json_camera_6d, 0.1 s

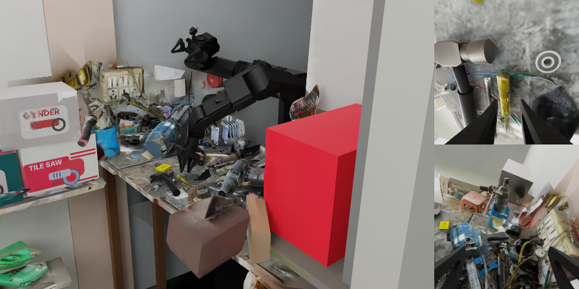R -170 -409 2087, -77 50 -40, -64 -53 55, 100. L -124 98 1760, -22 95 22, 85 7 52, 27. Camera 740, 0 -94 -34
{"right": {"position": [-0.170, -0.409, 2.087], "rotation": [-0.060, -0.681, -0.730, -0.640, -0.535, 0.551], "gripper": 0.100}, "left": {"position": [-0.124, 0.098, 1.760], "rotation": [-0.475, -0.302, 0.827, 0.853, 0.075, 0.517], "gripper": 0.027}}

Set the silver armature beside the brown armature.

{"right": {"position": [-0.170, -0.409, 2.087], "rotation": [-0.060, -0.681, -0.730, -0.640, -0.535, 0.551], "gripper": 0.099}, "left": {"position": [-0.115, 0.062, 1.781], "rotation": [-0.421, -0.320, 0.849, 0.879, 0.087, 0.469], "gripper": 0.038}}
